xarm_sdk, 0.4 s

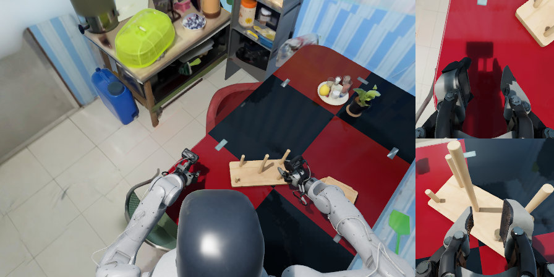R 498 -324 179, 71 57 -41, 61 -79 -4, 35. L 472 74 175, 62 -39 -68, -54 -84 -1, 36. Camera 21 13 1300, 48 0 -88, 2 -100 1
right.set_servo_cartesian([498.5, -324.2, 179.3, -175.0, -65.6, 33.2])
right.set_gripper_position(246)
left.set_servo_cartesian([472.4, 74.0, 175.0, -179.6, -47.2, -32.9])
left.set_gripper_position(254)

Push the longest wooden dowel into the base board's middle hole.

right.set_servo_cartesian([498.8, -329.4, 189.2, -176.1, -65.1, 33.8])
right.set_gripper_position(253)
left.set_servo_cartesian([472.4, 74.0, 175.0, -179.6, -47.3, -32.9])
left.set_gripper_position(253)
